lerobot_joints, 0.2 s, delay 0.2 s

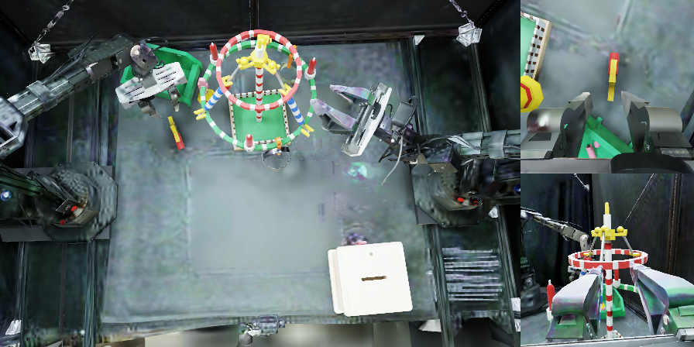R joints -16 -17 67 13 -74 -10, 137 -133 307, 44 83 34, 88 -48 4, 28. L joints 47 -1 24 -13 70 -61, 194 224 123, -20 -12 -97, -39 92 -3, 33. Camera -165 19 1052, 21 -1 -98, -4 -100 0
{"right_j1.pos": -16.4, "right_j2.pos": -16.6, "right_j3.pos": 66.6, "right_j4.pos": 12.8, "right_j5.pos": -73.6, "right_j6.pos": -9.8, "right_grip.pos": 46, "left_j1.pos": 47.4, "left_j2.pos": -1.3, "left_j3.pos": 23.9, "left_j4.pos": -13.4, "left_j5.pos": 70.2, "left_j6.pos": -61.0, "left_grip.pos": 54}

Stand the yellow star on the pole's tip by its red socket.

{"right_j1.pos": -16.4, "right_j2.pos": -16.6, "right_j3.pos": 66.6, "right_j4.pos": 12.8, "right_j5.pos": -73.6, "right_j6.pos": -9.8, "right_grip.pos": 48, "left_j1.pos": 47.1, "left_j2.pos": 0.8, "left_j3.pos": 25.6, "left_j4.pos": -11.7, "left_j5.pos": 67.9, "left_j6.pos": -58.1, "left_grip.pos": 56}
